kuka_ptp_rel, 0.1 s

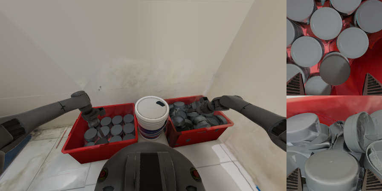R joints -16 -58 -43 -68 71 -45 -6, 629 -483 303, 53 -4 -85, -5 -100 1, 119. L joints 10 64 57 -99 -10 71 -58, 435 391 308, -1 -1 -100, -73 -69 1, 119. Base. Camera 41 26 983, 79 0 -62, 0 -100 -1

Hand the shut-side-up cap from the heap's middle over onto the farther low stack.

R: PTP_REL {A1 0.75, A2 1.04, A3 -0.76, A4 1.93, A5 -1.08, A6 0.56, A7 1.02}
R: GRIP(120.0)
L: PTP_REL {A1 -2.62, A2 0.37, A3 1.35, A4 -0.93, A5 0.83, A6 1.31, A7 -2.19}
L: GRIP(120.0)
